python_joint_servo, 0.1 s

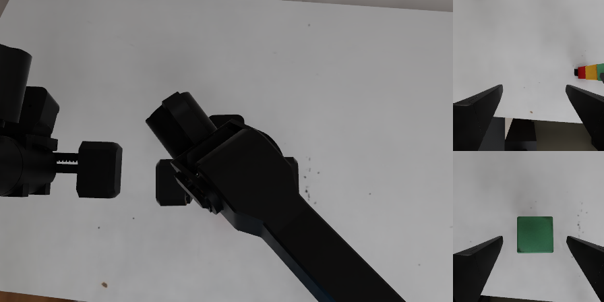R joints 41 110 106 -69 15 36, 351 -7 143, 37 -2 -93, 3 -100 3, 86. L joints -9 89 100 -79 -3 -8, 330 207 224, 37 -1 -93, -1 -100 0, 86. Camera 152 -9 660, 44 1 -90, 3 -100 0
right.servo_j([0.711, 1.917, 1.842, -1.205, 0.260, 0.633])
right.gripper.move(0.086)
left.servo_j([-0.157, 1.552, 1.737, -1.377, -0.052, -0.136])
left.gripper.move(0.086)

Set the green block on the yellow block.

right.servo_j([0.673, 1.730, 1.699, -1.136, 0.280, 0.527])
